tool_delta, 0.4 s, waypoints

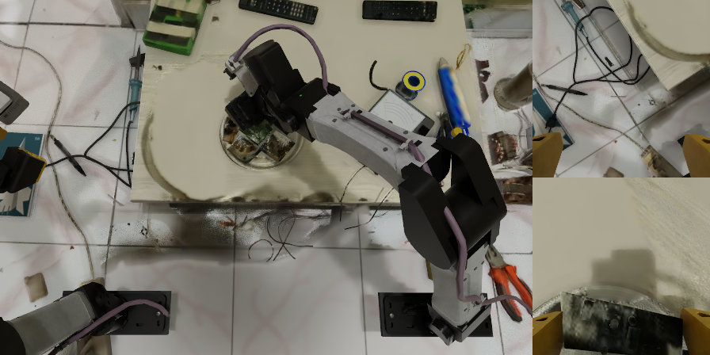R -36 686 348, -42 78 46, 73 -1 68, 72. L -376 516 177, 22 92 31, 82 0 -57, 77. Camera 743, 0 97 25, 100 0 0

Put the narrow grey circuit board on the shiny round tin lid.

R492500508500498500460 L500500500500500500499
